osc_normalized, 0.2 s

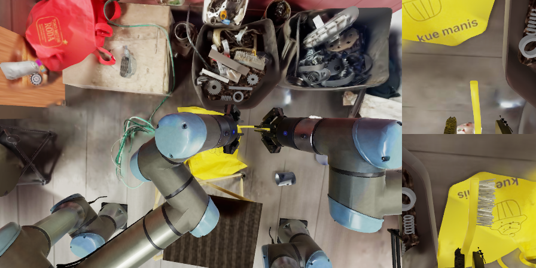R 536 -153 306, -2 34 -94, -100 -5 0, 9. L 535 -87 321, 3 -49 -87, 100 6 0, 36. Camera 560 18 864, -10 3 -99, 8 -100 -3

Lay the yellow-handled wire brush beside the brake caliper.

[0.000, 0.000, 0.000, 0.000, 0.000, 0.000, 0.99, 0.004, -0.029, -0.057, 0.000, 0.000, 0.000, 0.17]
